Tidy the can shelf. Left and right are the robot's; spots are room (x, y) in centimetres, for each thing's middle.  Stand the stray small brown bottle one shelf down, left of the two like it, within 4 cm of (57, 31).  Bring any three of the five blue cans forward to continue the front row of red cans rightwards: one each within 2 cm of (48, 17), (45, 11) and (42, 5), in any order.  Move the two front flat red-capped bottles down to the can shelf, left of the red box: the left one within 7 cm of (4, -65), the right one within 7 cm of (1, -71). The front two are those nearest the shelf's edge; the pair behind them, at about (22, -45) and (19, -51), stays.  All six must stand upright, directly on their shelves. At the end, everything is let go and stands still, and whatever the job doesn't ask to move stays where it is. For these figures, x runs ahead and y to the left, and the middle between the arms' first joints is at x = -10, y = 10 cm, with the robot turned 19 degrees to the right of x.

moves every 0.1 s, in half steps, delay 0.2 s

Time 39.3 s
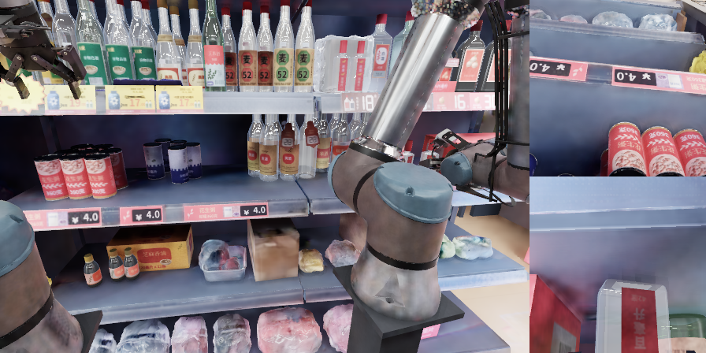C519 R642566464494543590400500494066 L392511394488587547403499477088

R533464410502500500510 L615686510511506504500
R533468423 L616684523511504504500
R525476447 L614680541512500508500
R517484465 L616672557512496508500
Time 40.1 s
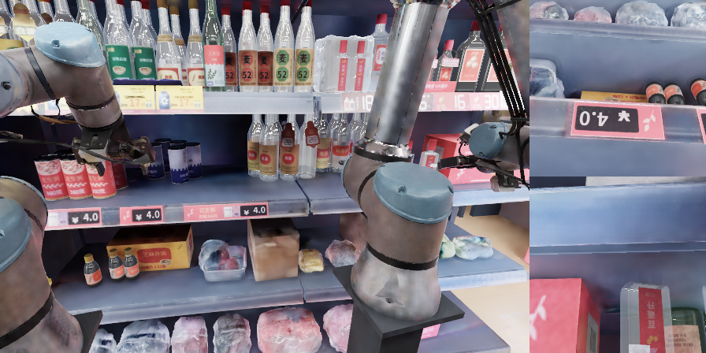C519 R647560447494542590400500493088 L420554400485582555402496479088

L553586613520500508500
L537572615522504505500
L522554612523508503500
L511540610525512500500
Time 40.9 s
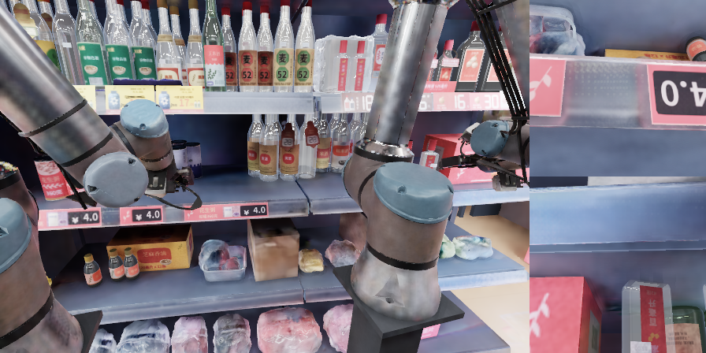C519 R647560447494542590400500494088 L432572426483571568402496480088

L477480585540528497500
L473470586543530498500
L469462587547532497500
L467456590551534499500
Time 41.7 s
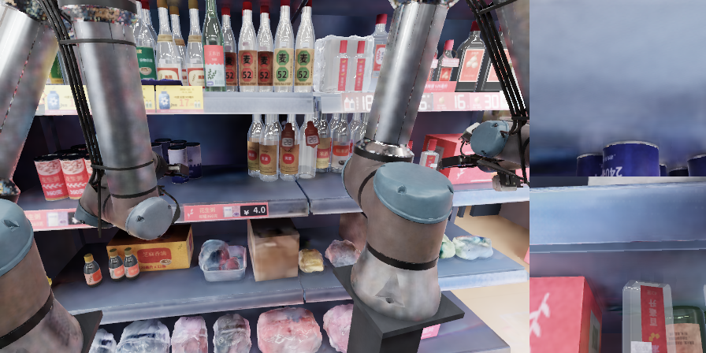C519 R648560447494542590400500494088 L427567448504546589400501504088

L492488520512506499500
L496494509506504499500
L497496505
hold
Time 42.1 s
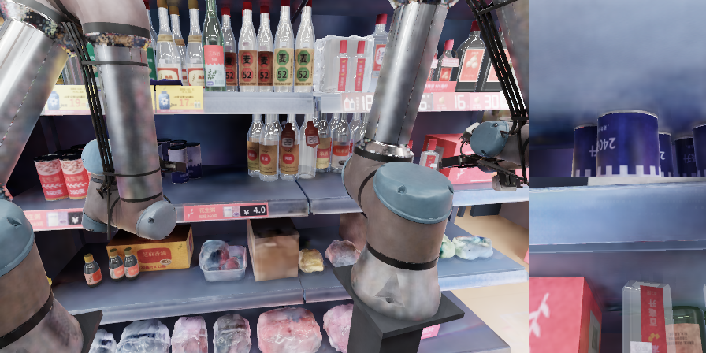C519 R647560447494542590400500494088 L425564453509536593400500510088

hold
hold
hold
hold
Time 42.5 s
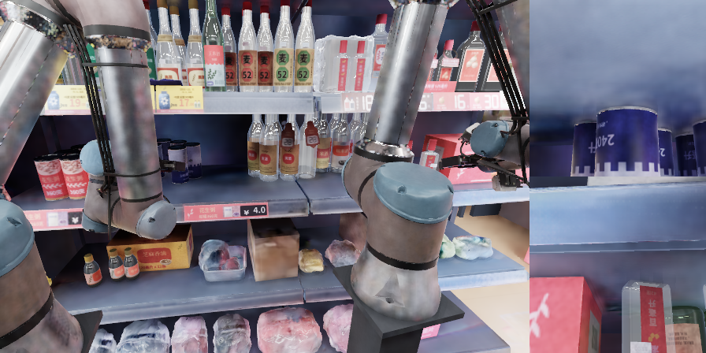C519 R647560447494542590400500494088 L425564454510535593401501511088

hold
L504498519502494502500
L507496541506490501500
L510494570508488500500
L510494590508488500500
L509496592506490501500
L506498589504494501500
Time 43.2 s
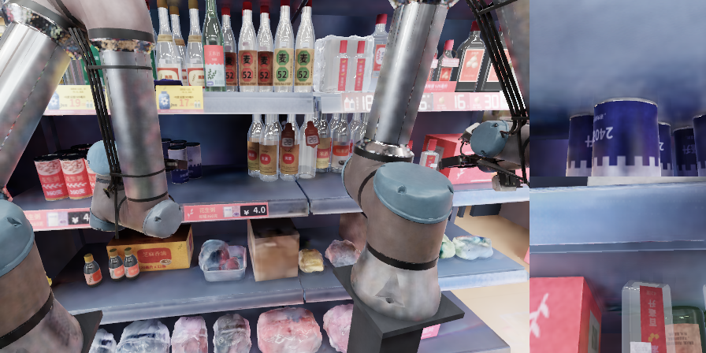C519 R647560447494542590400500494088 L425563458507533594400500508088

L504500571
L502502555
L502502536500500500460
L501502524498500500460
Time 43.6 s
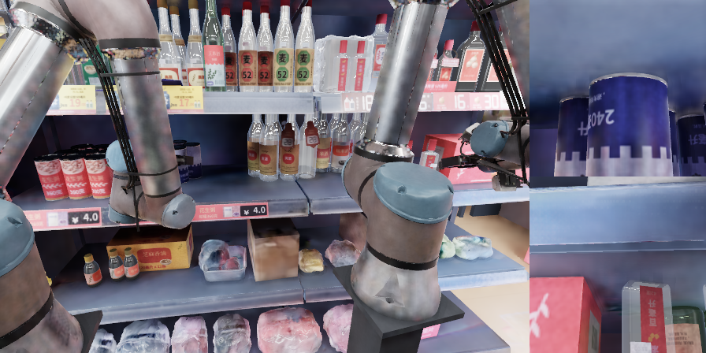C519 R647560447494542590400500494088 L426562469504531595400500504088

L501502514498500500460
L500504508
L499502504500500500460
L498502502500500500460
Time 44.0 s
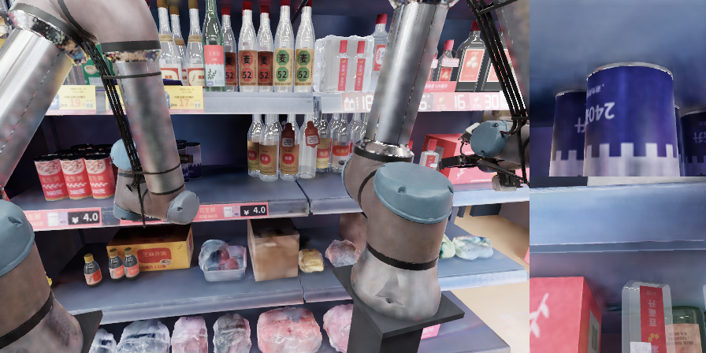C519 R647560447494542590400500494088 L427562472504531595400500504066

L500496500500500500460
L500490500500500500460
L500482500
L500474500
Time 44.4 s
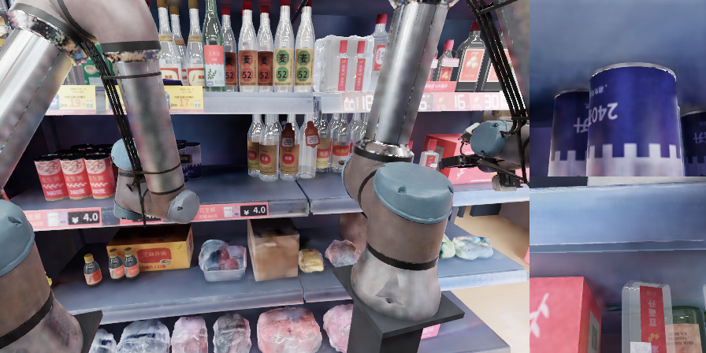C519 R647560447494542590400500494088 L427562472504531595400500504060

L500476500
L500482500
L500488500
L500494498
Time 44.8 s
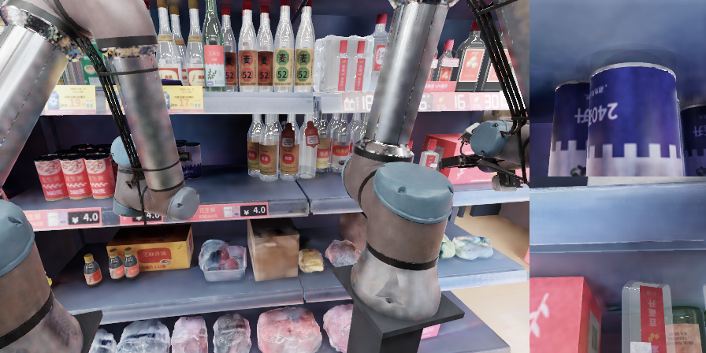C519 R647560447494542590400500494088 L427560473504531595400500504060

L500496498
hold
hold
hold
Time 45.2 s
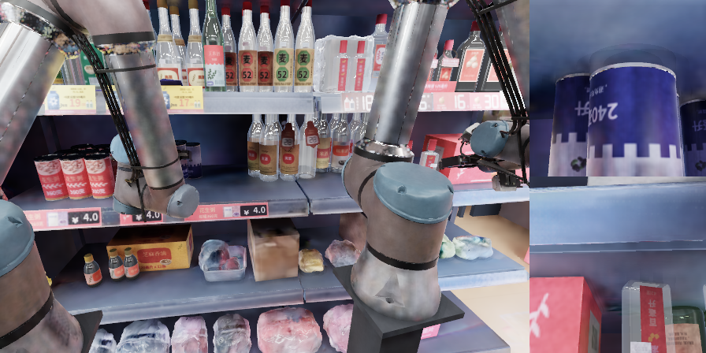C519 R647560447494542590400500494088 L427559473504531595400500504060

hold
L495500495500494500490
L489498488500488500490
L478494476500476500490
L469490464500464500490
L456490453500448500490
L446490445500436500490
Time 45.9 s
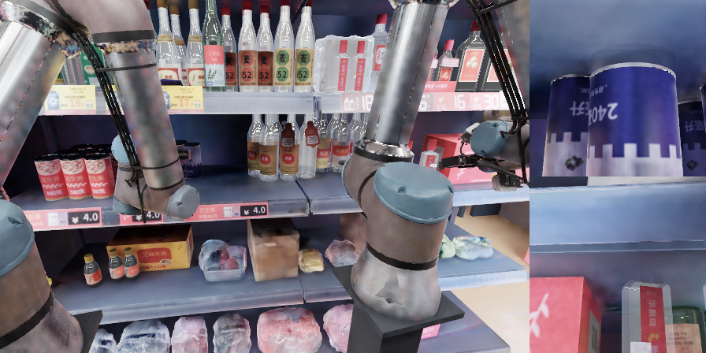C519 R647560447494542590400500494088 L425559471499531595400500499060

L437492439502426500490
L431494434502420502490
L431494434502422502490
L432494436502426502490
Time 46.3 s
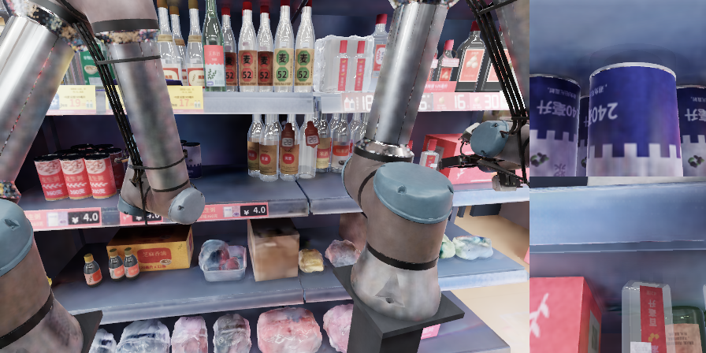C519 R647560447494542590400500494088 L419558465476532592403500475060

L437494441503436503490
L440494444503442503490
L443496448503450503490
L444496451503456503490
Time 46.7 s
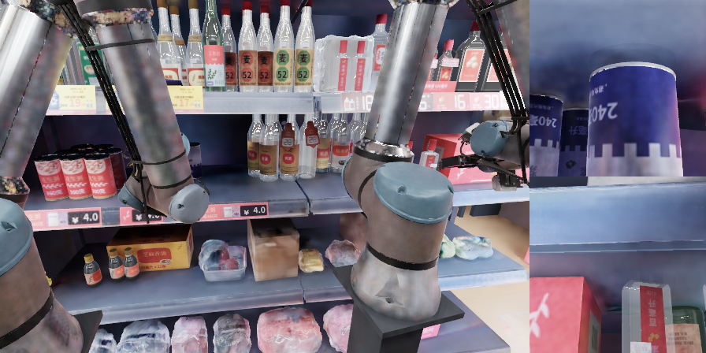C519 R647560447494542590400500494088 L411558458449532580416500446060

L446498453502462502490
L448498454502464502490
L451498458500468502490
L452500462500470500490
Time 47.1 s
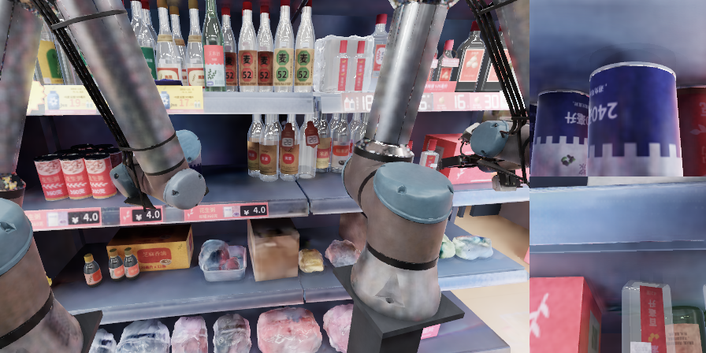C519 R647560447494542590400500494088 L404558452434531569428500431060

L455498465500474500490
L455500467500476500490
L463510474500480500490
L471522480500484500490
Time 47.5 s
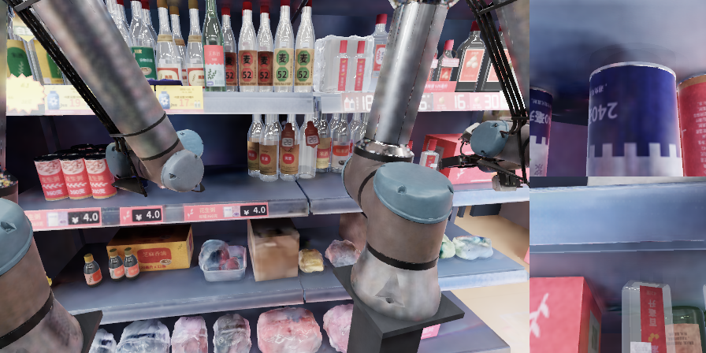C519 R647560447494542590400500494088 L398558447426530560437500422060

L481526488500490500490
L488528492500494500490
L493522497
L496516499
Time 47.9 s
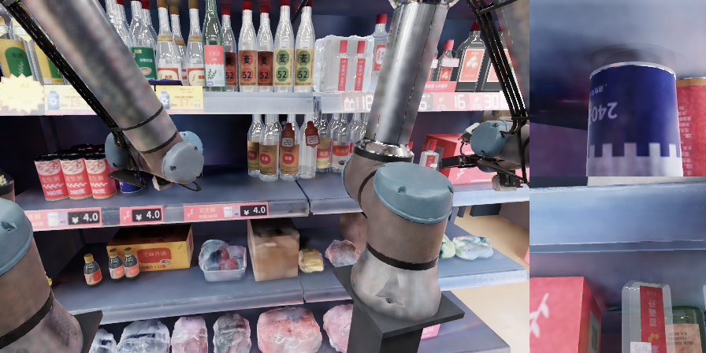C519 R647560447494542590400500494088 L395560444422530555443500418060

L498510498
L498506500
hold
hold
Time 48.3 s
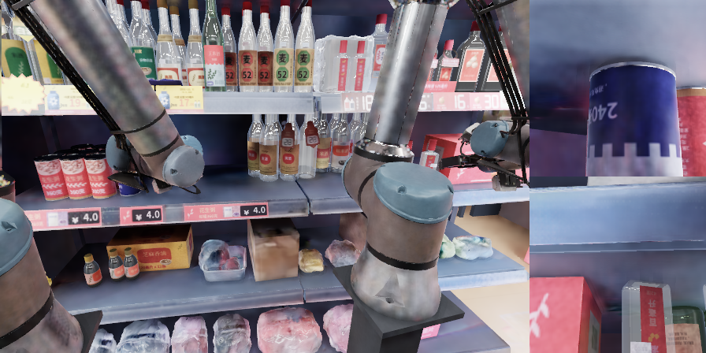C519 R647560447494542590400500494088 L394562444421530554443500418060

hold
hold
hold
hold
